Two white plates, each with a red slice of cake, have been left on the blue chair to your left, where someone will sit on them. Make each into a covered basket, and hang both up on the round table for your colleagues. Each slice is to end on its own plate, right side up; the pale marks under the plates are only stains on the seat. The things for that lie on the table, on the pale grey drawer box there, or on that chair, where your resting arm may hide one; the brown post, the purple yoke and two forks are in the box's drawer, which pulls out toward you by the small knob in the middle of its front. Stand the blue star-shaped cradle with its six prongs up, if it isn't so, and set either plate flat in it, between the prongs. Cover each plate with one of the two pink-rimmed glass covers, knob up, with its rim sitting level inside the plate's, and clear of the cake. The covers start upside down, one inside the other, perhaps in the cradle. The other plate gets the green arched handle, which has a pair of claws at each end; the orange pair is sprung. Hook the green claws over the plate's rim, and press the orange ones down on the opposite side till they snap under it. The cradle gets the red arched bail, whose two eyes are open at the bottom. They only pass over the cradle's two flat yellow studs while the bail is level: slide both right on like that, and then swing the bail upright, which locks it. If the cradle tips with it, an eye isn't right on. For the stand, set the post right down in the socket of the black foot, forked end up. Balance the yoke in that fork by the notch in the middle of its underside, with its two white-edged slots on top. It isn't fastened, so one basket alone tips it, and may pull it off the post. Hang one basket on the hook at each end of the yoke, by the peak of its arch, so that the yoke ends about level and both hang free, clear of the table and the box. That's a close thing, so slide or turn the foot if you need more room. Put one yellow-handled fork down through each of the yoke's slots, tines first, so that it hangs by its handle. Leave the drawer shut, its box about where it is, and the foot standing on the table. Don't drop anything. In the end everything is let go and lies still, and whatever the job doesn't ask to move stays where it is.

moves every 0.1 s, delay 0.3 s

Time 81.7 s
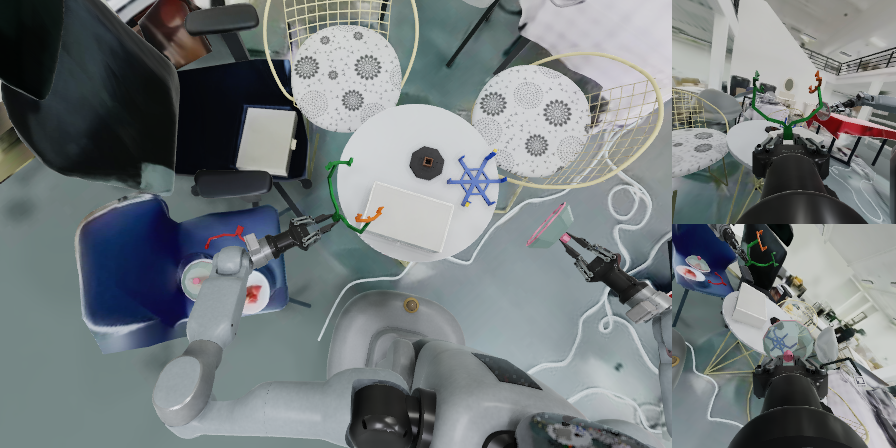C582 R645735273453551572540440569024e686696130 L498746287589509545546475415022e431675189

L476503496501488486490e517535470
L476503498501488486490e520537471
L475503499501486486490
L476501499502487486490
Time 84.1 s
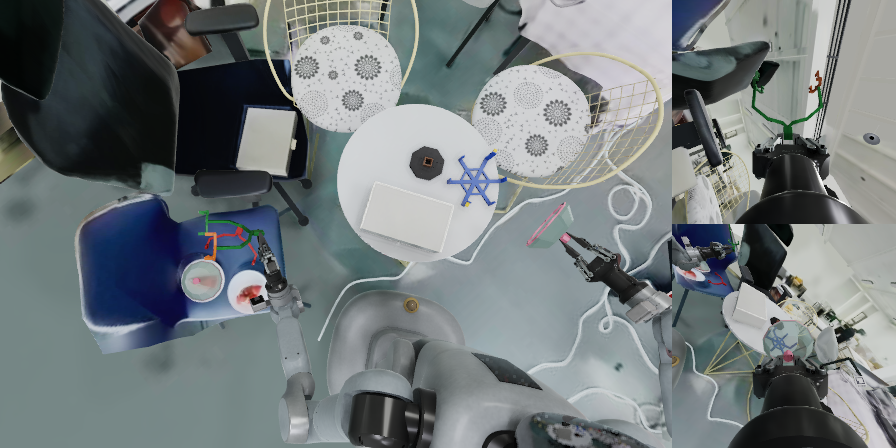C582 R645735273453551572540440569024e686696130 L445752279481440578542423451022e483734160

L493500499502498497490
L493501498502497496490
L493501499502497496490e511505503
L496501499501498498490
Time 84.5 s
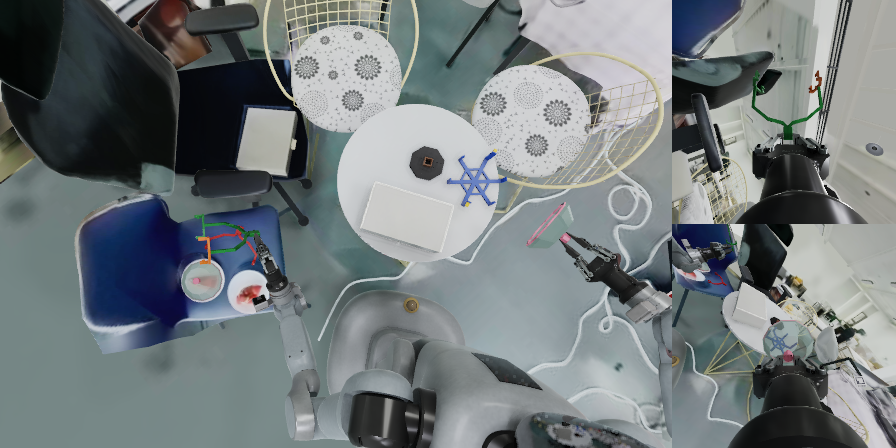C582 R645735273453551572540440569024e686696130 L441753278474440576540422451022e486737161

L497500499
hold
hold
hold
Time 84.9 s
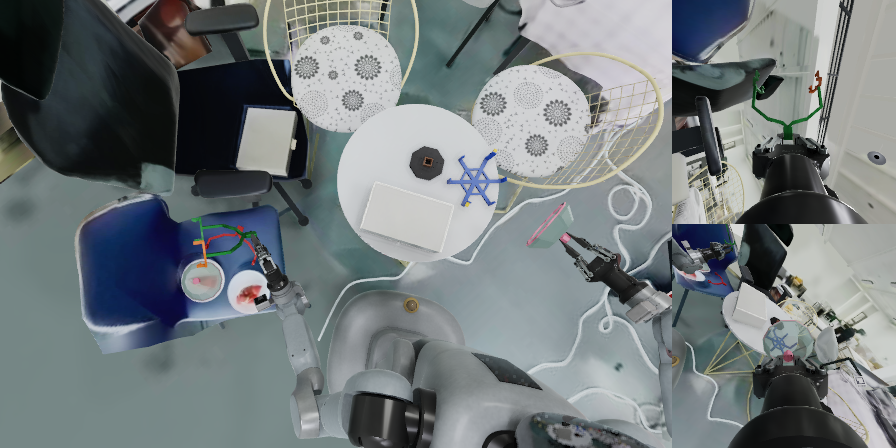C582 R645735273453551572540440569024e686696130 L439753278469439573538421451022e489738162

L489502498503496494490
L479506495507491488490
L476508494508490486490
L476508493508490487490
L474509493509490487490
L476509494509490486490
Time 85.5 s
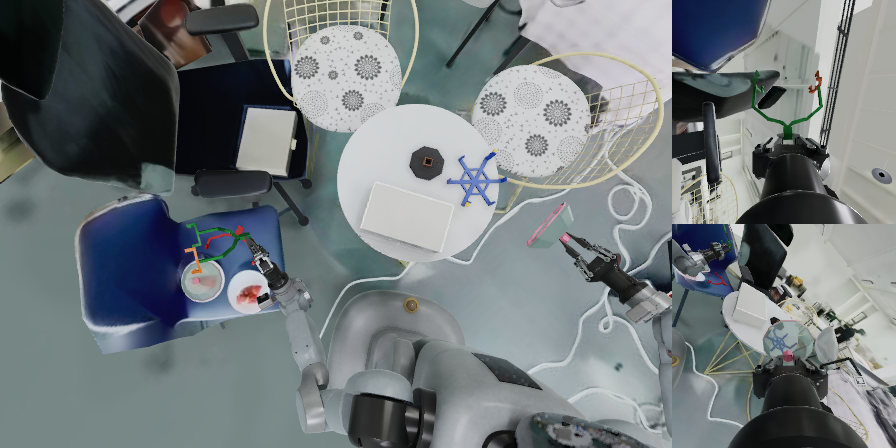C582 R645735273453551572540440569024e686696130 L434755276457439566533421449022e493740165

L476509493509490487490
L476509493509490487490
L476509494509490488490
L477509492510490488490
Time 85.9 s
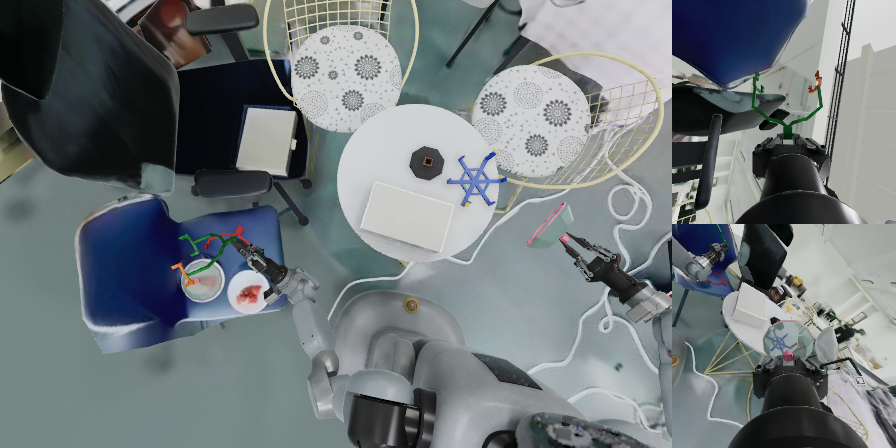C582 R645735273453551572540440569024e686696130 L423759273436442551525422443022e500744173

L476510492511490488490
L477510493511490488490
L477511493510490488490
L477511492510491488490
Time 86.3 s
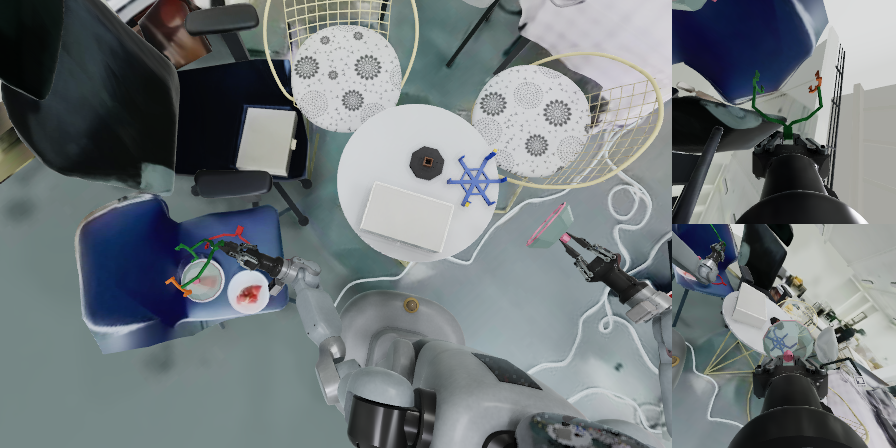C582 R645735273453551572540440569024e686696130 L413762270419450531520427435022e505747181

L478510492511491489490
L478510492511490489490
L479510493511490488490
L479510491511490489490
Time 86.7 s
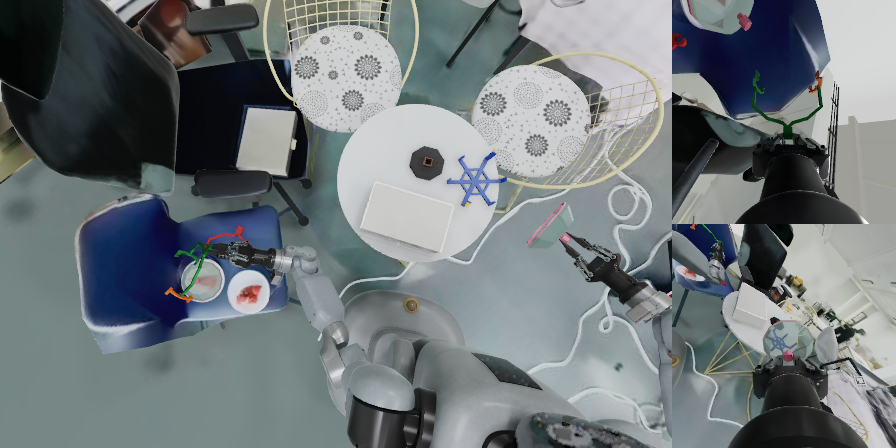C582 R645735273453551572540440569024e686696130 L403767267408462512518434427022e508748191

L480509491512490490490e513498531
L479509492512491489490e515496535
L481512489512490488490
L481511488512490489490
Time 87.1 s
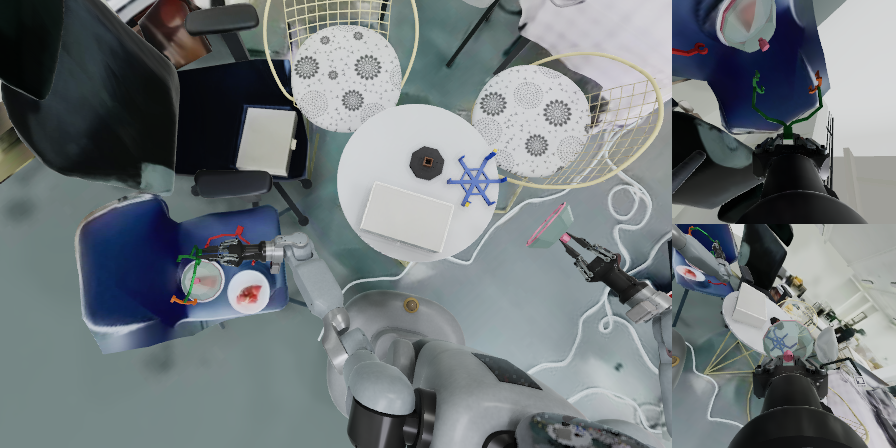C582 R645735273453551572540440569024e686696130 L395771264403476495518442421022e510748199

L479509491513491490490
L478507490513491491490e504490535
L480508489512491490490e506488538
L483513487513490489490
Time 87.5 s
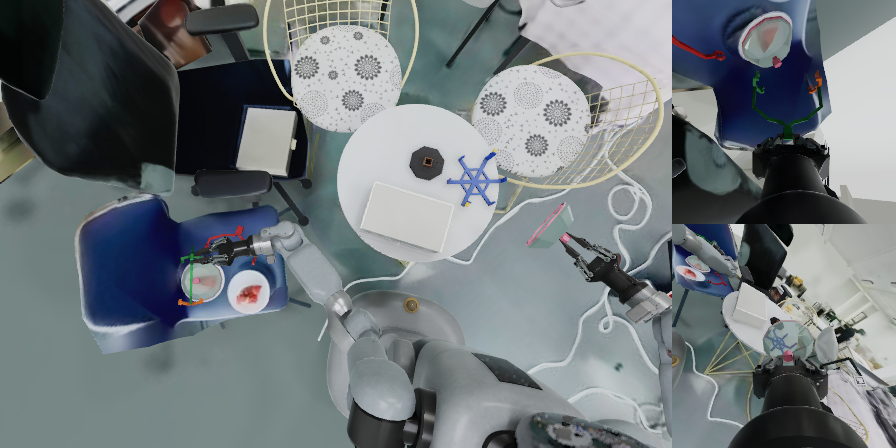C582 R645735273453551572540440569024e686696130 L388777260402496479521453414022e514746212

L482512486513490490490
L481507489512491492490e493486530
L487503494508495495490e499487527
L493508495505497496490
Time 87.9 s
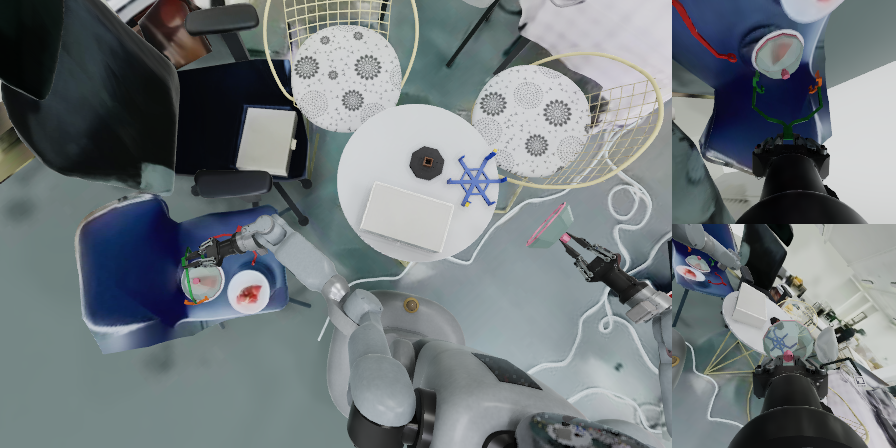C582 R645735273453551572540440569024e686696130 L379783255408519466527468409022e514742226

L495510494503497497490
L494508497502498498490
L495506499502499499490e499489518
L496506498502499499490e501487521
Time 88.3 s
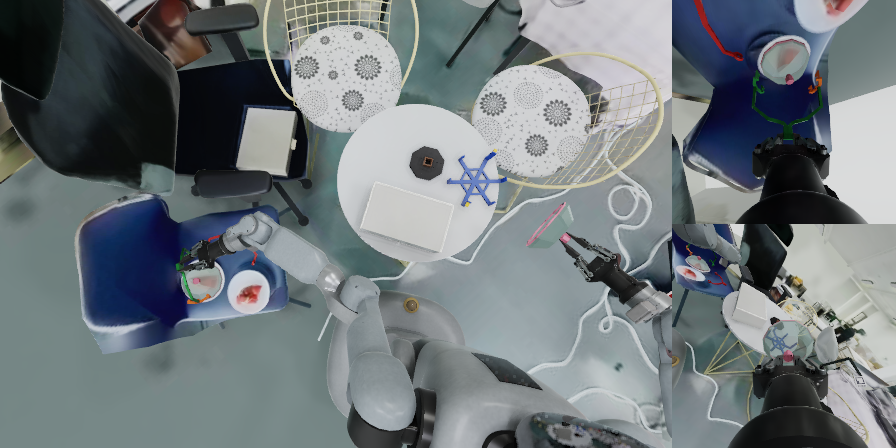C582 R645735273453551572540440569024e686696130 L375786252412530462531475408022e513737235

L499507498503498498490
L497506497
L495503498501498500490
L495503499502499499490e496489515
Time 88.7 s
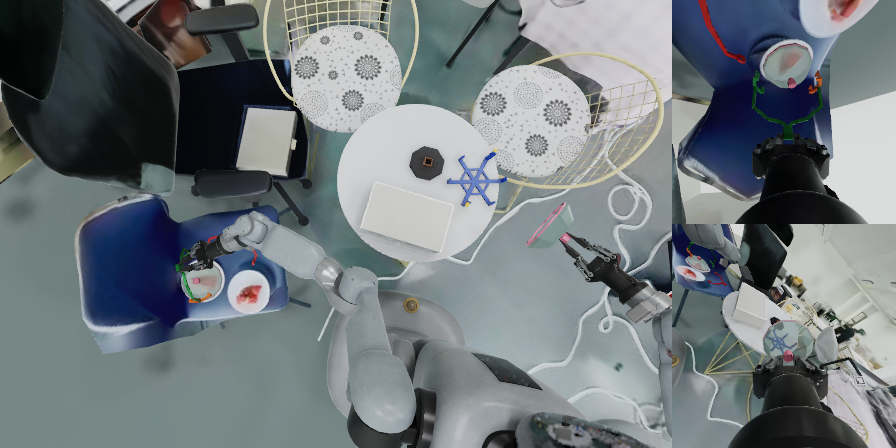C582 R645735273453551572540440569024e686696130 L373789252414533461532477408022e512734240

L497501500e500490514
L499500498
L498498497
L498498499
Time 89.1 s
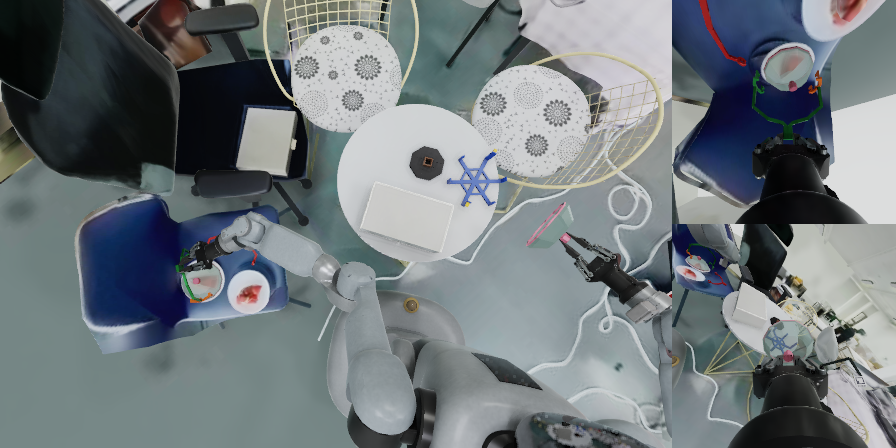C582 R645735273453551572540440569024e686696130 L372792252415535461533478408022e511732243

L498498499
L498498499
L498498499
L498498499
L498498499
L498498499
L499499499
L499499499
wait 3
L498509498499499500490
L497518498498499499490
L500518499
L503513498
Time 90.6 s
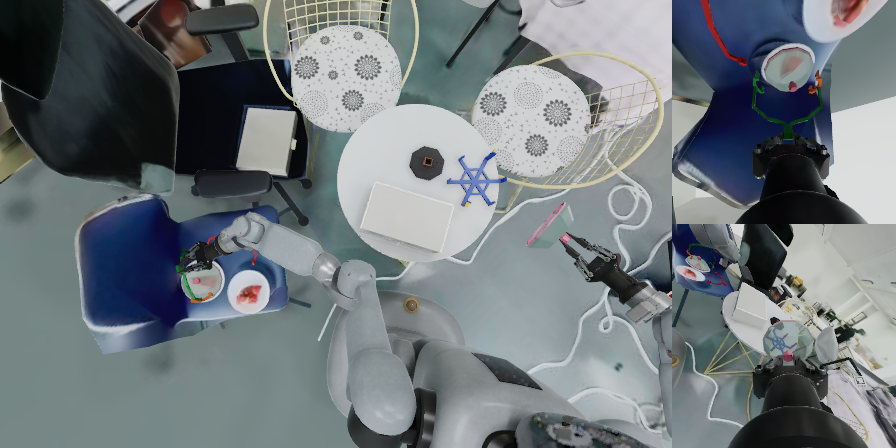C582 R645735273453551572540440569024e686696130 L372792251415535461534479408022e511731244

L504510494e501497504
L504508492e503497505
L506508494
L504504497
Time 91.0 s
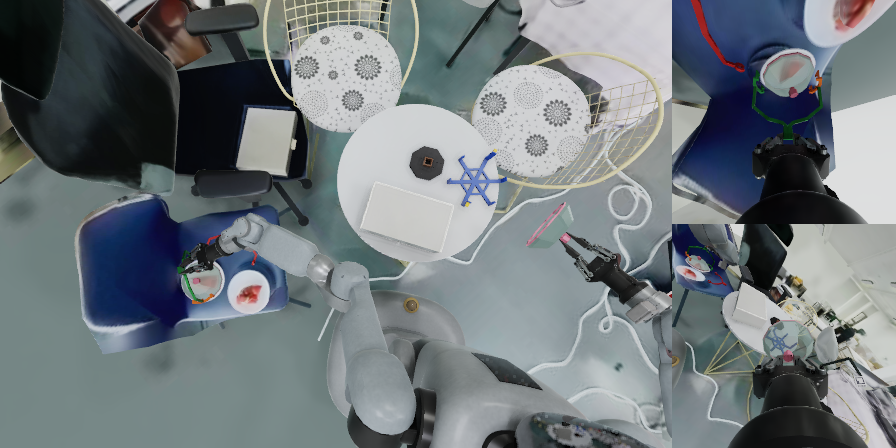C582 R645735273453551572540440569024e686696130 L371797250415534460534477409022e507731243

L503504496501500500490
L504504495
L504504495
L504505495
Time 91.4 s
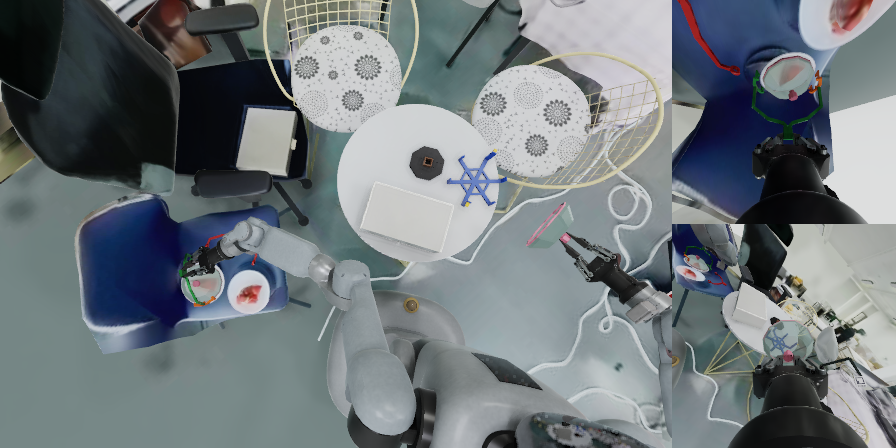C582 R645735273453551572540440569024e686696130 L372799248415535460534477409022e508731244

L504505494e504498503
L504505494501500500490e504497504
L503503498
L503501501
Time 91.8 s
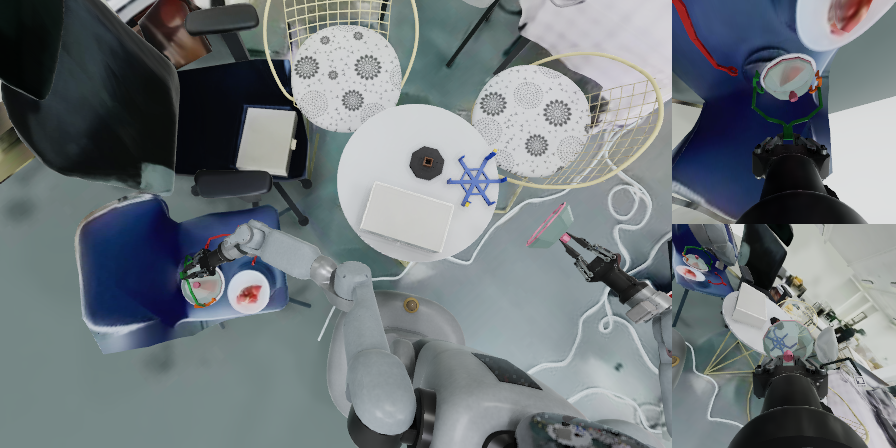C582 R645735273453551572540440569024e686696130 L373800246415535460534478409022e509732243

L502501502
L502501502
L502501502
L502501502
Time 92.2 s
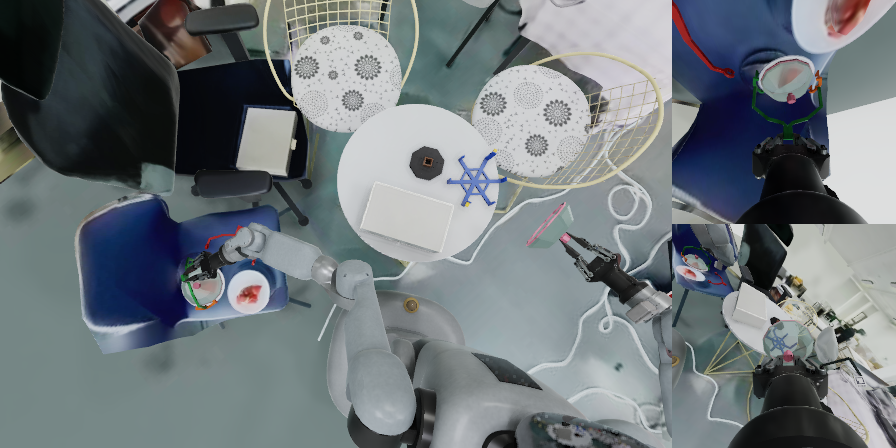C582 R645735273453551572540440569024e686696130 L373800244415535460534479408022e510731244

L502501502
L501501501
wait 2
L503501495504500501490
L504502489508500502490
L504502484508499503490
L503502485507499503490
L502501491504500502490e506495507
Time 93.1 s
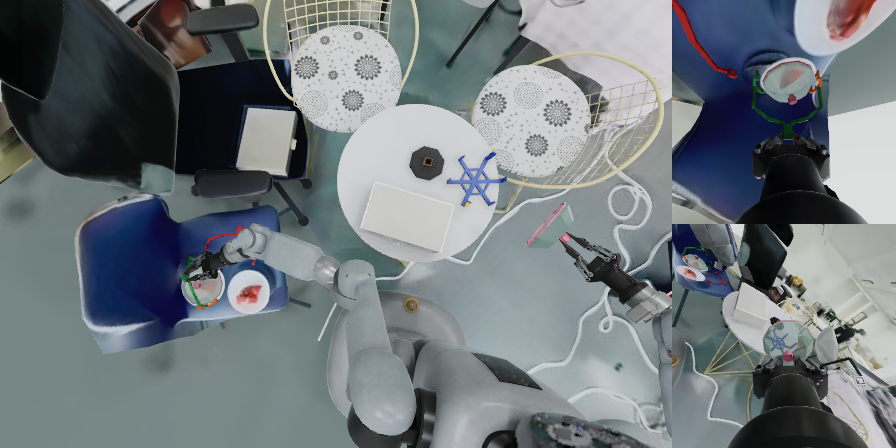C582 R645735273453551572540440569024e686696130 L374801244415536462534481408022e511731244

L502502493503500501490e503493510
L503504493505499501490
L502504492504499501490
L503505494503500501490
